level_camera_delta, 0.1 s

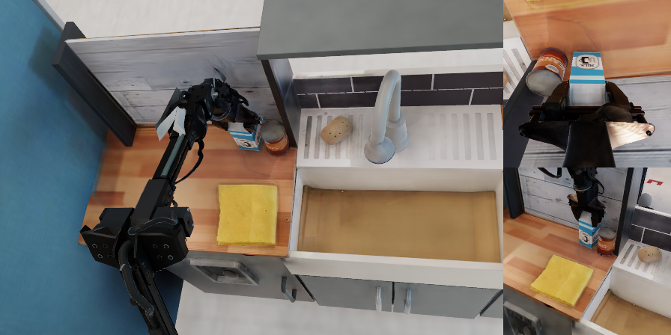R -202 715 446, 8 96 27, -97 1 24, 39. Camera 797, -22 87 44, 97 24 0

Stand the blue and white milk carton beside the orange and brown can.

R501501500499499501514
